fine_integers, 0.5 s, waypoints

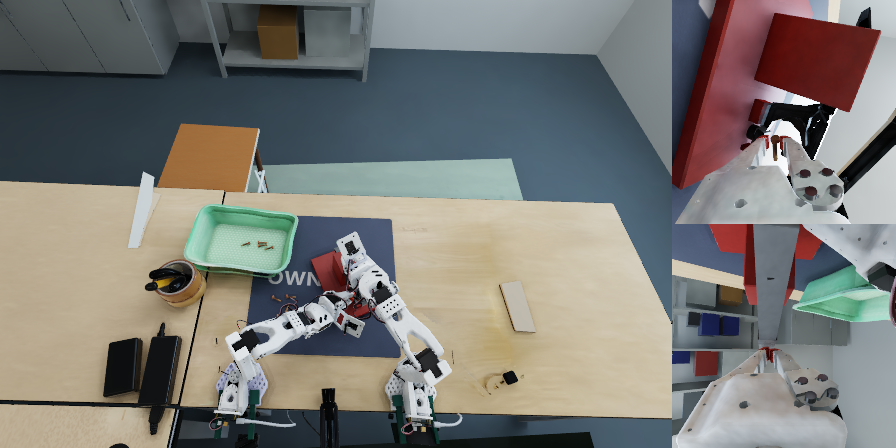R 246 -25 152, 76 46 -45, -53 85 -2, 0. L 190 -53 59, 54 -72 -44, 44 -20 87, 9. Camera -103 -3 871, 52 -1 -85, 2 -100 2
24629,-2527,15213,-5783,19690,3261,0,19009,-5344,5936,18372,8687,2579,937

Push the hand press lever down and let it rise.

24677,-2727,13994,-5830,19988,3159,0,19008,-5342,5931,18376,8690,2577,0
